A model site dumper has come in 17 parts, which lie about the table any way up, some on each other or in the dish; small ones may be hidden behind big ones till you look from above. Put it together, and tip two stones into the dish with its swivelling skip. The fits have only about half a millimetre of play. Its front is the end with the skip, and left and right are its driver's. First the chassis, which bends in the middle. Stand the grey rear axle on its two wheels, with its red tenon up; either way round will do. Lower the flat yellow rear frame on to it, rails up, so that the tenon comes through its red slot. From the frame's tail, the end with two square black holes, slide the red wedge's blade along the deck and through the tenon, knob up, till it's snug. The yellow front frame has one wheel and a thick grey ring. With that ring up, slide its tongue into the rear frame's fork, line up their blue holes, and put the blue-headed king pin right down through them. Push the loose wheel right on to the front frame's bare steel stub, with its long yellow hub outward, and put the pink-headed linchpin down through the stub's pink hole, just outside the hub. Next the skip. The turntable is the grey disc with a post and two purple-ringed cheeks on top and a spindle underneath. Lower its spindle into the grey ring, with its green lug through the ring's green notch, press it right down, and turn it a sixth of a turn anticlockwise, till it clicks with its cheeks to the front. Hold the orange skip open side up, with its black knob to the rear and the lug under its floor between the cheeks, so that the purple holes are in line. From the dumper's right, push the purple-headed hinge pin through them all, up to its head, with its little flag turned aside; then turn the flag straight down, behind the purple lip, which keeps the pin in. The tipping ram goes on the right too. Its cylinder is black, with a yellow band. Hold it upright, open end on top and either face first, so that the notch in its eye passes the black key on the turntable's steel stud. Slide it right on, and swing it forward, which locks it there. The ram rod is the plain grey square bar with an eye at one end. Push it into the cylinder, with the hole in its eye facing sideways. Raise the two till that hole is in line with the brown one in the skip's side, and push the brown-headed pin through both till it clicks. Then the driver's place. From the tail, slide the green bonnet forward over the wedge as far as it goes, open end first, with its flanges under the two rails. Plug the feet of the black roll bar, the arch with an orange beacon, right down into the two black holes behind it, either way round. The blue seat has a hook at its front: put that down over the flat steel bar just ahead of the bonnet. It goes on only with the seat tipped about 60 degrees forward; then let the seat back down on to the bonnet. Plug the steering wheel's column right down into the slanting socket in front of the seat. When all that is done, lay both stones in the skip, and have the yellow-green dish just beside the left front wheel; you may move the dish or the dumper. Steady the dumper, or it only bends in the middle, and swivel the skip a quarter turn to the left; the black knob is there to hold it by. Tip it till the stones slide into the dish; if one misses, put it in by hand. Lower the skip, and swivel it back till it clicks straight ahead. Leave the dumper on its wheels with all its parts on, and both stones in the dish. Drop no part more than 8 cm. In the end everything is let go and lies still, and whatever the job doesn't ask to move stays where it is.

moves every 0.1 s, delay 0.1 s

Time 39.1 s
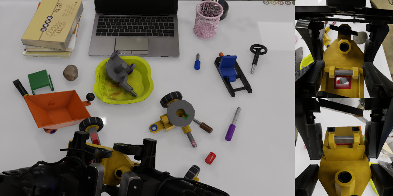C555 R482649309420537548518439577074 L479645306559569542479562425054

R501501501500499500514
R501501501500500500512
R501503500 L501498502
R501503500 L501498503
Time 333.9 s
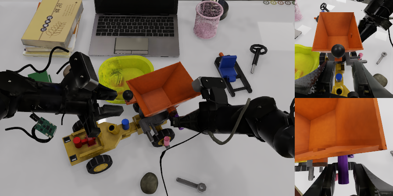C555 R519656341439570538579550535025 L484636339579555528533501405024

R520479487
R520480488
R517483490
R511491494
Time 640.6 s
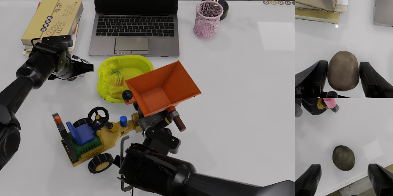C555 R503670310509596525589503454068 L443681396498587549600500503044

L501503500500500501460
L500503500500500501460
L500502500
L500502499
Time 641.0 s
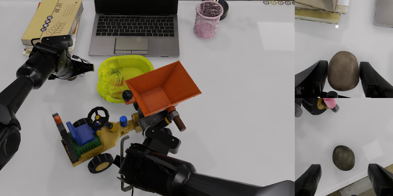C555 R503670310509596525589503454068 L443681396498587550600500504044

L500493499
L500484499
L499476498
L499469499
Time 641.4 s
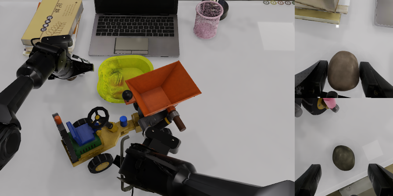C555 R503670310509596525589503454068 L442680396497587549600501504044

L500471500
L502475501
L502479501
L502479502503501499490
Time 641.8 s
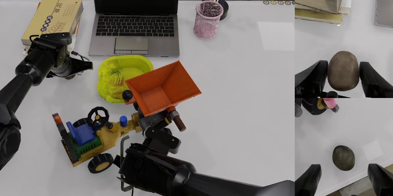C555 R503670310509596525589503454068 L442678395496588547600502504044

L502479502503501499490
L502479502503501499490
L502482502
L502488501
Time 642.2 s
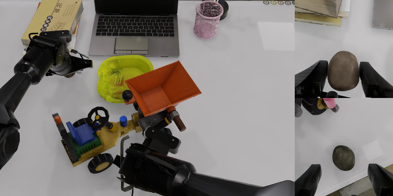C555 R503670310509596525589503454068 L442675396497588548600501504044

L501495501
hold
hold
hold
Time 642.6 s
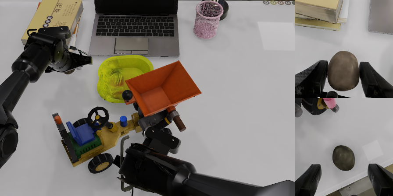C555 R503670310509596525589503454068 L442673396498587549600501503044

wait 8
R500504502
R501508503
R501515505
R502522507
R504525507
R505523506
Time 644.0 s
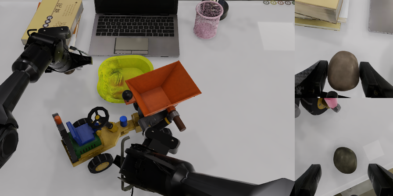C555 R503673311508597525589504455068 L442673396498587549600501503044

R504517504
R504513503
R504510502
R504508501
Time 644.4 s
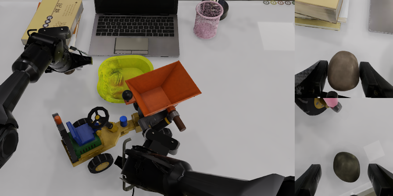C555 R503676312508596525589504455068 L442673396498587549600501503044

R504507501499500499460
R503507500499499499460
R503507500499499499460
R502505500499499499463
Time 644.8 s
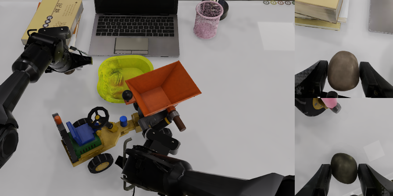C555 R503677312508596525589504454038 L442673396498587549600501503044

R503505499499499499463
R503505499499500499463
R503505499
R503504499
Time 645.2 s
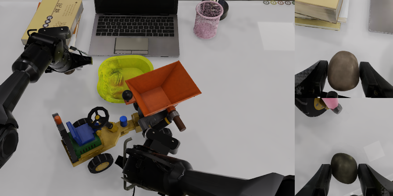C555 R503677313508596525589504455038 L442673396498587549600501503044

R503495498
R503486498
R502479499
R502472499
R498473500
R496479500501501503490
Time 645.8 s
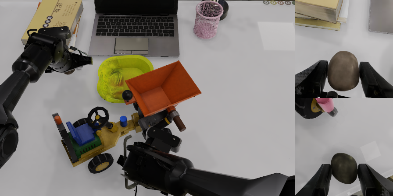C555 R505674312511597523590501456038 L442673396498587549600501503044

R496485500501501503490
R496488500501501503490
R496488500
R496488501
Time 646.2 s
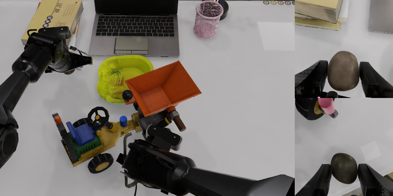C555 R505672312511597523590501456038 L442673396498587549600501503044

R497490501
R498493500
R499497500
hold
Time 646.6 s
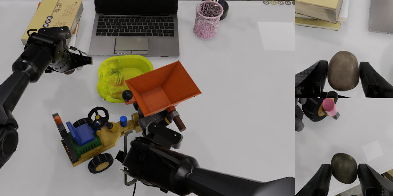C555 R504670312509597524589503455038 L442673396498587549600501503044

hold
hold
L505494499
L510488498500501499490
L520474495500502498490
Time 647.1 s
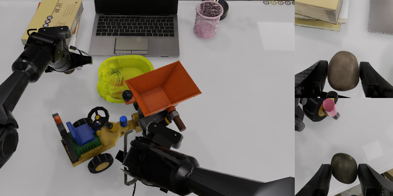C555 R504669312509597524589503455038 L443672396498587550600501503044

L530464491500503497490
L541455489501505495490
L547449487503506494490
L552448488505507493490
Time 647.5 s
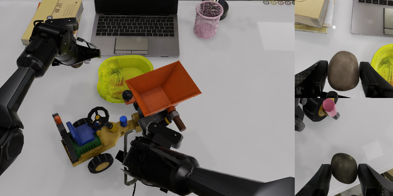C555 R504669312509597524589503455038 L452663395502587550600498500044

L555450489507507492490
L556453488507507491490
L556454486508507490490
L555454484508507490490
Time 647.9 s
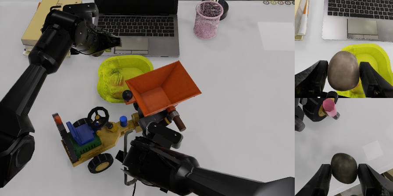C555 R504669312509597524589503455038 L469649393513582555599490491044

L555454482508507490490
L554451479508508489490
L554452476507508488490
L552454474506508488490
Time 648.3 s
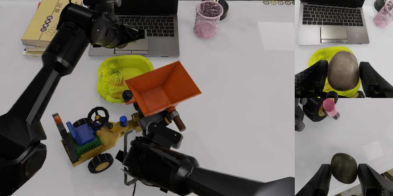C555 R504669312509597524589503455038 L487636388526576560597482481044

L551452472507508488490
L546462472505508490490
L540472473503507491490
L532480477501506493490
